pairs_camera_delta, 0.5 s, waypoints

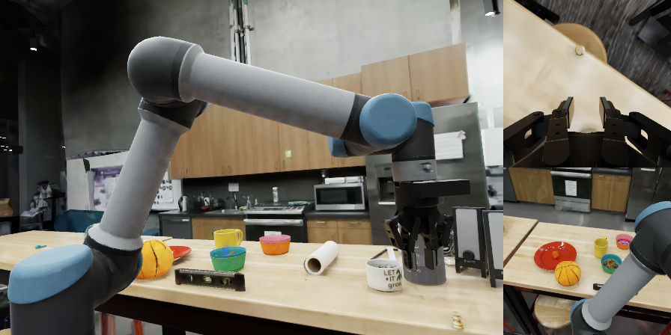R 328 180 564, 6 100 -2, -99 6 -10, 32. Camera 274, -8 -100 5

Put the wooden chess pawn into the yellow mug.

position x=+11 y=+1 z=-41 rotation rx=-1.8 ry=+2.6 rz=-0.5 grip=-1
